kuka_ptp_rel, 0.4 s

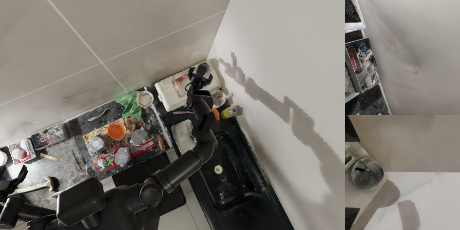R joints 79 -104 -40 -76 -130 -8 -28, 483 -720 203, 50 -54 -68, -72 -69 2, 98. L joints 4 7 48 -130 -31 48 -90, 375 452 292, 77 -27 -58, -34 -94 -1, 103. Camera 134 -370 1490, 13 -5 -99, -39 -92 0

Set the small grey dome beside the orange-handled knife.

R: PTP_REL {A1 9.82, A2 -7.89, A3 -0.18, A4 10.43, A5 -7.97, A6 -5.15, A7 8.18}
R: GRIP(98.7)
